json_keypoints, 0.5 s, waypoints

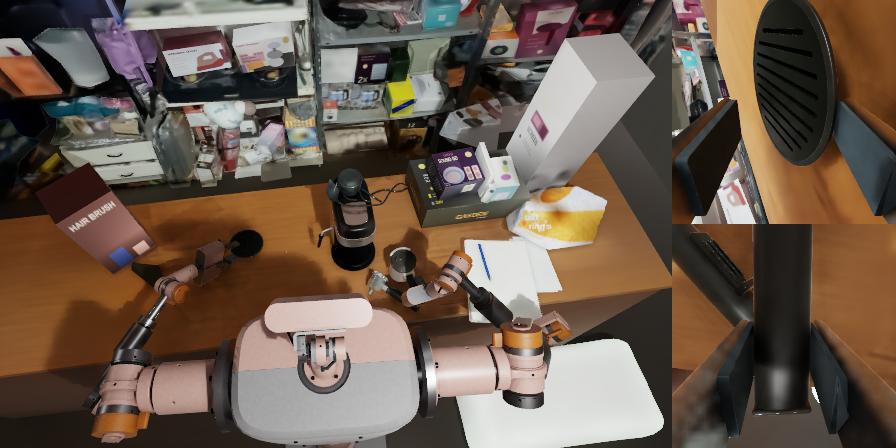R 304 -295 75, 25 6 -97, 24 -97 0, 25. L 532 320 42, 65 -55 -52, -41 33 -85, 49. Camera -150 -23 1301, 52 -2 -85, -6 -100 -1
{"right": {"points": [273.9, -302.2, 191.4, 298.2, -273.1, 75.3, 309.0, -317.2, 75.4]}, "left": {"points": [453.8, 386.0, 104.8, 517.7, 331.2, 12.6, 545.6, 308.3, 71.2]}}

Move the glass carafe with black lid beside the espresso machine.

{"right": {"points": [274.3, -301.3, 205.6, 300.9, -284.0, 89.5, 305.7, -303.4, 89.4]}, "left": {"points": [437.8, 399.6, 109.6, 502.3, 345.2, 17.9, 529.6, 322.6, 75.2]}}
